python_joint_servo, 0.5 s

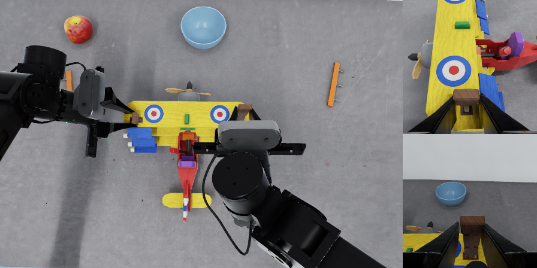R joints 50 81 61 -7 46 20, 358 -80 256, 94 0 -35, 0 -100 0, 22. L joints -6 107 88 -55 47 84, 385 136 160, 9 -75 -65, -98 3 -18, 23. Camera 145 -8 766, 32 0 -95, 1 -100 0
right.servo_j([0.877, 1.419, 1.064, -0.130, 0.806, 0.355])
right.gripper.move(0.022)
left.servo_j([-0.105, 1.865, 1.531, -0.964, 0.821, 1.473])
left.gripper.move(0.023)

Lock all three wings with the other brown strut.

right.servo_j([0.863, 1.447, 0.994, -0.027, 0.792, 0.344])
right.gripper.move(0.011)
left.gripper.move(0.012)
